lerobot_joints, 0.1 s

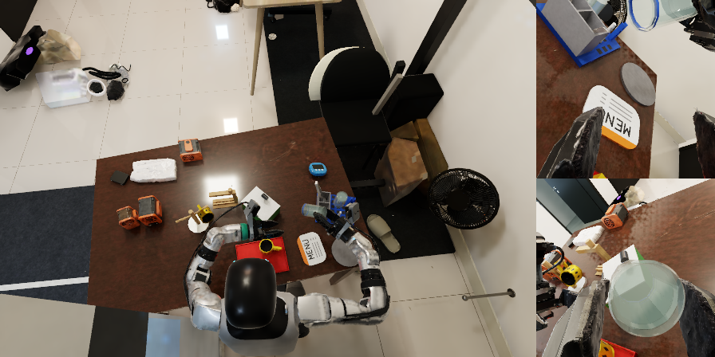R joints -4 -69 -6 -2 94 24 36, 309 -213 196, 74 67 -10, 48 -63 -61, 44. L joints -45 29 -21 -2 -76 57 -19, 273 -62 154, 13 -97 -18, -73 -22 65, 64. Camera -32 -31 1135, 46 0 -89, -3 -100 -1
{"right_j1.pos": -3.6, "right_j2.pos": -68.6, "right_j3.pos": -5.7, "right_j4.pos": -1.8, "right_j5.pos": 94.5, "right_j6.pos": 23.8, "right_j7.pos": 36.3, "right_grip.pos": 57, "left_j1.pos": -45.2, "left_j2.pos": 29.0, "left_j3.pos": -20.5, "left_j4.pos": -2.4, "left_j5.pos": -75.7, "left_j6.pos": 56.8, "left_j7.pos": -19.3, "left_grip.pos": 82}

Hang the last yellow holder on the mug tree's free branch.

{"right_j1.pos": -7.0, "right_j2.pos": -74.0, "right_j3.pos": -7.7, "right_j4.pos": 1.7, "right_j5.pos": 93.9, "right_j6.pos": 33.0, "right_j7.pos": 30.0, "right_grip.pos": 39, "left_j1.pos": -48.4, "left_j2.pos": 31.1, "left_j3.pos": -21.7, "left_j4.pos": -4.9, "left_j5.pos": -77.7, "left_j6.pos": 63.9, "left_j7.pos": -11.5, "left_grip.pos": 99}
